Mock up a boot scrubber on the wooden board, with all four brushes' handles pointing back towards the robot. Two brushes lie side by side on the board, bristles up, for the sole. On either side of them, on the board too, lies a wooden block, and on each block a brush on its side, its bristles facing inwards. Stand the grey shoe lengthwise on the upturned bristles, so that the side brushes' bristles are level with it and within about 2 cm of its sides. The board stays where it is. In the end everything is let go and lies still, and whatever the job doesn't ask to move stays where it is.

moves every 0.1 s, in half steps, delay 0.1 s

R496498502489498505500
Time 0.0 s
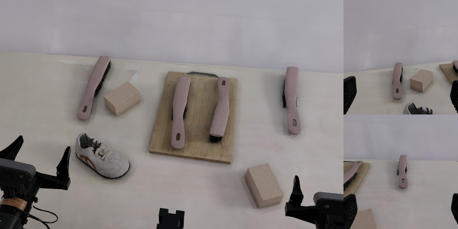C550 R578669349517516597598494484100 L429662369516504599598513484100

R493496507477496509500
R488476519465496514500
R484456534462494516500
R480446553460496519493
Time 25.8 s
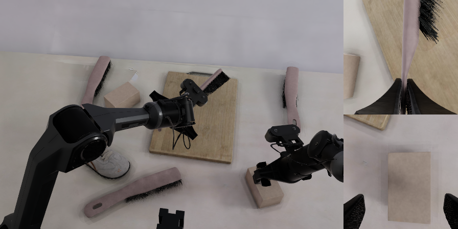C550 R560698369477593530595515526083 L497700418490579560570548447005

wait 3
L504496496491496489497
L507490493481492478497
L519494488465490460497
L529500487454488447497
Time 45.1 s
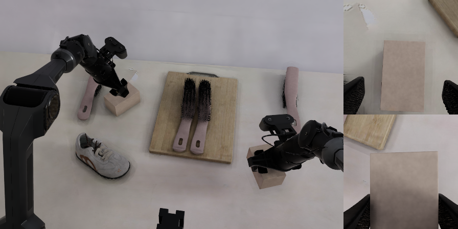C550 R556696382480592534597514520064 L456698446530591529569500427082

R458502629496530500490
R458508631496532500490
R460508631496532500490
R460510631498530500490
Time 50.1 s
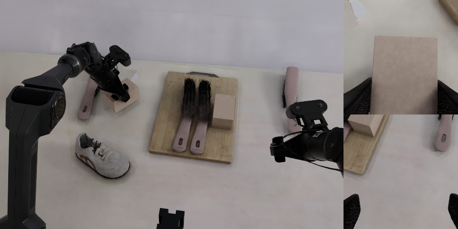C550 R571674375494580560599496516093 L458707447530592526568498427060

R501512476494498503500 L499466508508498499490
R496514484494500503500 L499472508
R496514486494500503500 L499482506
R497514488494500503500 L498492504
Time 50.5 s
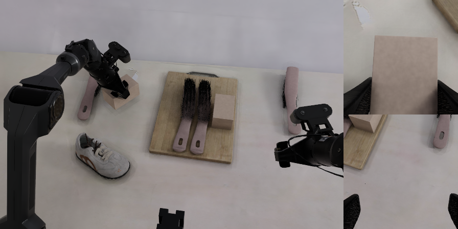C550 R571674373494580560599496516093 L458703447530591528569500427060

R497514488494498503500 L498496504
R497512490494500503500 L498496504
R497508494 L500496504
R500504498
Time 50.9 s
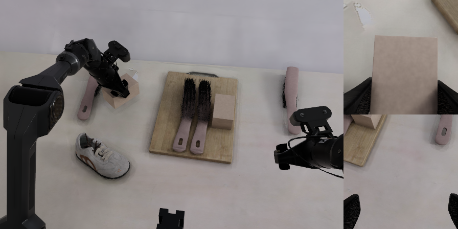C550 R571675372493581558599497517093 L458703447530591529569500427060

hold
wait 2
L514482496500492500490
L529464491500484500490
L568456482500464498490
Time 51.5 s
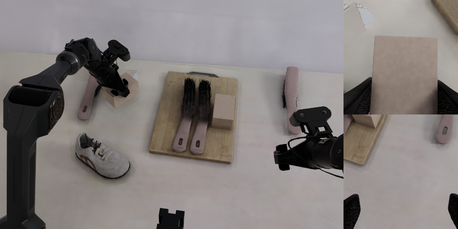C550 R571675372493581558599497517093 L459701447529591530571500429060

L602458474500448496490
L617474471500438496490
L617488469500436496490
L604500474502440498490
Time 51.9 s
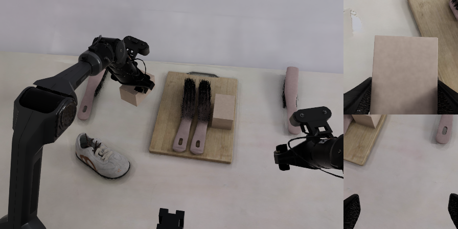C550 R571675372493581558599497517093 L475695443520591536587500451060

L596512479502444498490
L573536484498456500490
L553556484496464502490
L529568489496480504490
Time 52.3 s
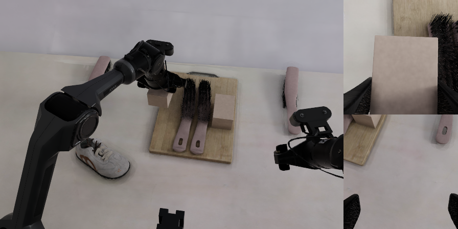C550 R571676372493581558599497517093 L493696440510590543598499480060

L515572494496490504490
L508564499
L508558499
L506550497
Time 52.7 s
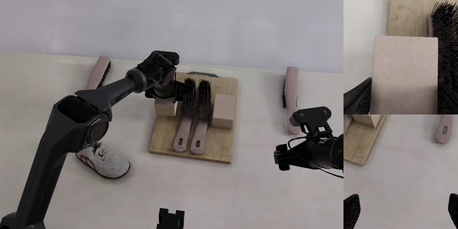C550 R571676372493581558599497517093 L495704439507590542599499486060

L504542496
L502532496
L502524496
L500522496
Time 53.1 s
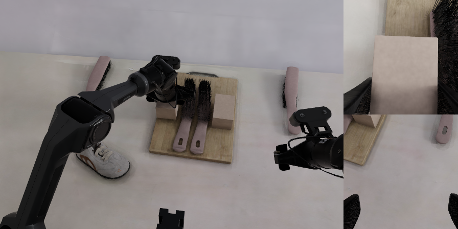C550 R571676372493581558599497517093 L496706439507590543599499486060

L500522496
L500522496
L500522496
L500518496
L500512496
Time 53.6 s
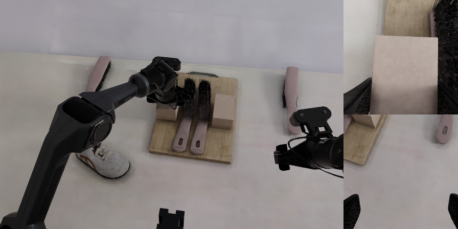C550 R571676372493581558599497517093 L496708439507590542599500485060

L500504498
hold
hold
L500500500500500500514
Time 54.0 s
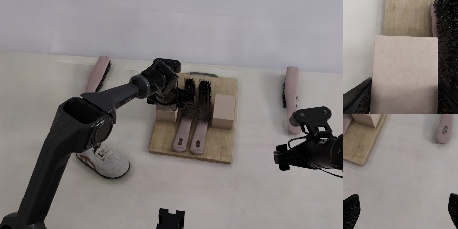C550 R571676372493581558599497517093 L496709439506591542599500485060

L500500500500500500512
L500498500500500500510
hold
L500488498
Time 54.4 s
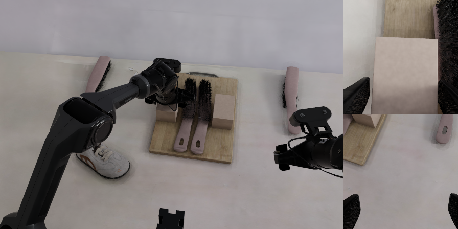C550 R571676372493581558599497517093 L496709439506590542599501485071

L500478498
R480486502500496500500 L500456498
R462472506500494500500 L497440494
R431472512502488500500 L476432483
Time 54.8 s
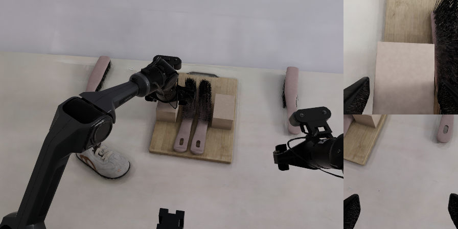C550 R569675372492582557599498517093 L496705440506590543599501485071

R409476518504486500500 L458434470498498500500
R388492523504482500500 L422448454500496502500
R376500528504480500500 L395464443498494502500
R365504533506476499500 L374476438500492502495
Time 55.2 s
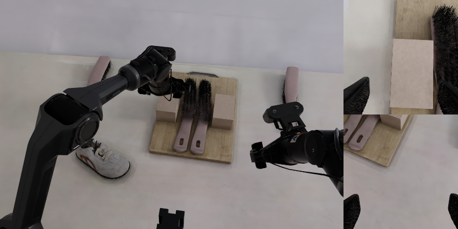C550 R554675373487583554596498526093 L490693434507589544599500485071

R355506536508474501500 L366478439504490502495
R349506537508470503500 L364480435506490501495
R347506537510468503500 L364480435508490501500
R345504536510466503500 L364480435508490501500
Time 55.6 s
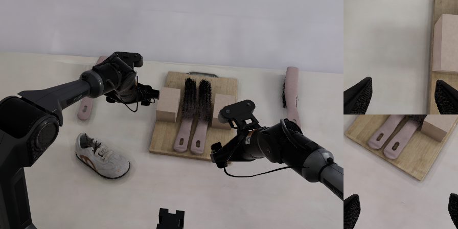C550 R528679378478583551590498543093 L466688422504588547600500491065

R343504534508464503500 L366480435508490501500
R341504532509464505500 L366480435508492501495
R341504532509464505500 L368482432506492501495
R340504528507462505500 L369484430506492501495
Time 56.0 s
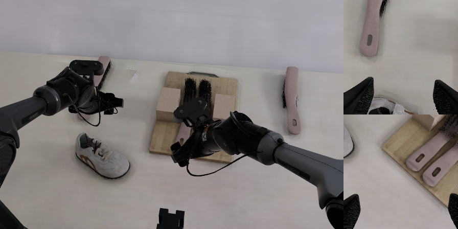C550 R504683383469583546581497559093 L443683411501585552600501497060

R340504528507462505500 L371484428504492502500
R340504526507464505500 L380486433504494500500
R342506524506466503500 L390486436504496500500
R343512520504468502500 L403488440502496500495
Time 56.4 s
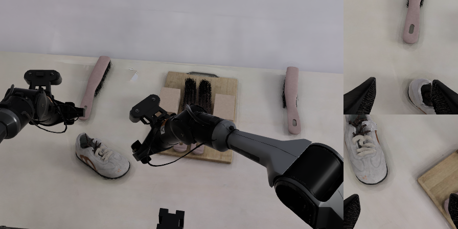C550 R478687389459582541568497573093 L421679401498583556600501503058

R347514519504470502500 L411492444500498500495
R371520514502476502500 L432496451
R397524512502480502500 L449500459
R430522506502486502500 L468502469496502496500
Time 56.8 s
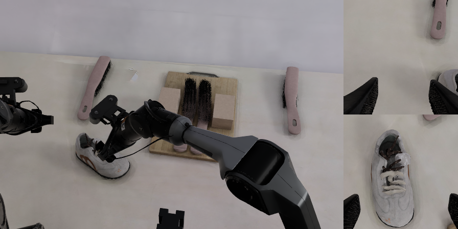C550 R456693392454582535557497582093 L407676394495581558600502505053

R452516503504490502500 L481506476
R470502501504494504500 L494508485
R480488500504494504500 L503508490497502494500
R486480500504496504500 L505508491497502494500
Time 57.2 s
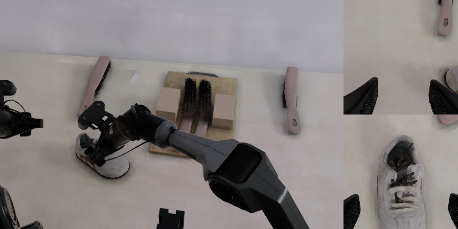C550 R452698393454583533555497583093 L404676392495582558600502505053

R486478498504496504500 L505508491
R488480497504496504500 L507508491
R487482495502496504500 L507510493
R492484497 L505508493
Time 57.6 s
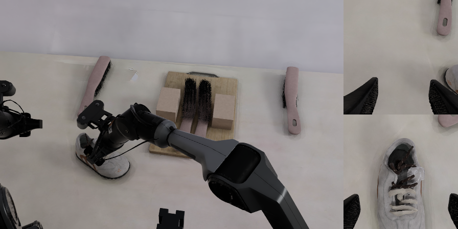C550 R451697394453582533554497584093 L404676391497582558600501504053

R494488499 L504504496
R496492498
R498492500
R500494500
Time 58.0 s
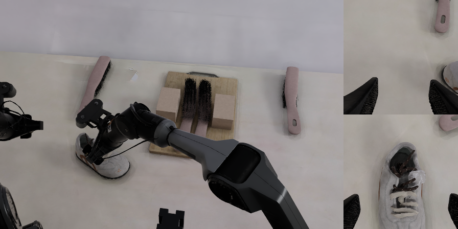C550 R451696394452581533554497584093 L405677390498582557600500504053

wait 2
R492520501
R486542504
R479568510
R476592515
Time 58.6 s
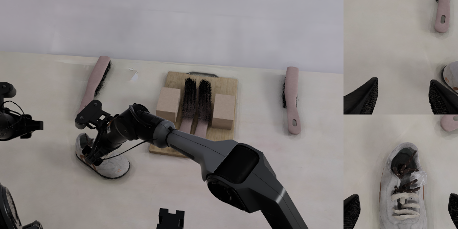C550 R450699394452581533553497585093 L405677390498582557600500504053

R478588517
R481576514
R485548512
R489530509
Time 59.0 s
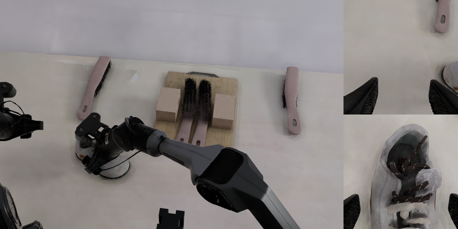C550 R447713395453582532553497584093 L405677390498582557600500504053

R491516507502500504492
R492508505502500504492
R494508505502500502460
R496508504502500502460
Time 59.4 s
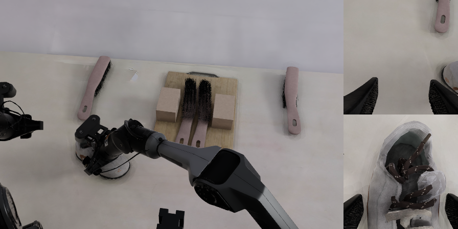C550 R446714396452582533553497585079 L405677390498582557600500504053

R498508504502500500460
R498508504502500500460
R498498504502500500460
R498490502500500502460
